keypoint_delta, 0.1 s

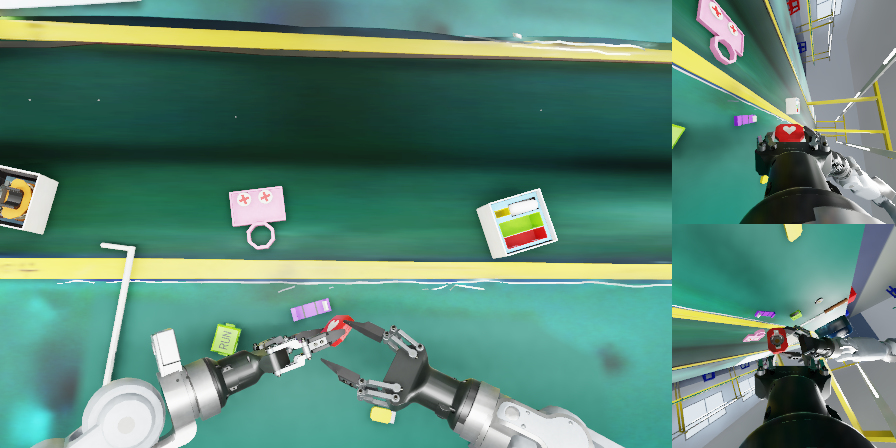R 47 709 -72, -86 33 40, -50 -39 -77, 62. L 37 756 -60, 88 34 34, 34 -94 5, 68. Camera 868, 6 99 13, 100 -6 0

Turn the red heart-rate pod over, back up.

R501501500500500496504504504 L474476492476536523516458501
